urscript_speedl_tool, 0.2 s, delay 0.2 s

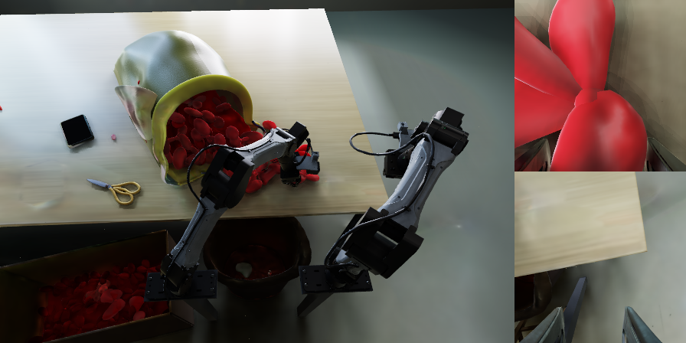R 376 646 425, 4 94 33, 99 0 -13, 38. L 142 879 556, 32 95 3, -4 5 -100, 58. Camera 898, 0 83 55, 100 0 0

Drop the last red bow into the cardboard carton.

speedl(in_tool([0.000, 0.000, 0.000, 0.00, 0.00, 0.00]), a=5) # right
rq_move(157) # right
speedl(in_tool([0.002, 0.000, 0.001, -0.01, 0.00, 0.00]), a=5) # left
rq_move(130) # left
